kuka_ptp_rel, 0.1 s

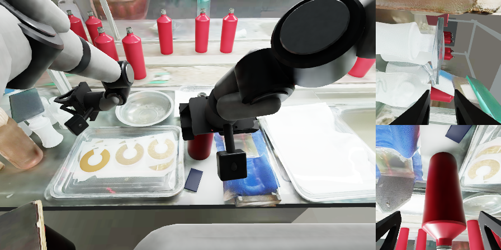R joints -124 43 -102 -132 -22 -8 -50, 343 13 183, 46 5 -88, -13 99 -1, 89. L joints -89 22 -119 -56 -43 -43 -91, 501 439 130, 6 99 -9, -9 9 99, 26. Torso joints 535. Base. Camera 66 63 467, 71 0 -70, 0 -100 -1

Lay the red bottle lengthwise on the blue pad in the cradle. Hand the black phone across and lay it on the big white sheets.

R: PTP_REL {A1 0.00, A2 -0.47, A3 0.00, A4 0.11, A5 0.08, A6 0.42, A7 0.00}
L: PTP_REL {A1 0.47, A2 -0.35, A3 -0.04, A4 0.59, A5 0.05, A6 -0.26, A7 -0.68}
L: GRIP(25.5)
